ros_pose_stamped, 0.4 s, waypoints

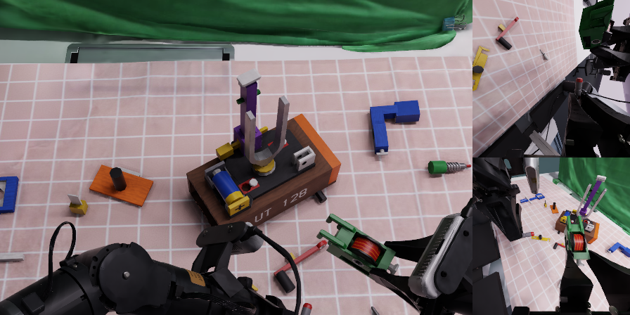R 238 -149 210, 44 67 -60, 86 -51 6, 32. L 164 -42 199, -3 -78 -62, -23 -60 77, 9. Camera -1 14 861, 49 1 -87, 3 -100 0
right_pose: {position: {x: 0.2384, y: -0.1487, z: 0.2101}, orientation: {x: -0.771, y: -0.453, z: -0.403, w: 0.197}}
right_gripper: {position: 0.0318}
left_pose: {position: {x: 0.1641, y: -0.0424, z: 0.1990}, orientation: {x: 0.893, y: -0.110, z: 0.037, w: 0.435}}
left_gripper: {position: 0.0092}

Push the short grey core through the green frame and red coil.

right_pose: {position: {x: 0.2384, y: -0.1487, z: 0.2101}, orientation: {x: -0.771, y: -0.453, z: -0.402, w: 0.197}}
right_gripper: {position: 0.0000}
left_pose: {position: {x: 0.1592, y: -0.0455, z: 0.2104}, orientation: {x: 0.886, y: -0.119, z: 0.037, w: 0.446}}
left_gripper: {position: 0.0000}
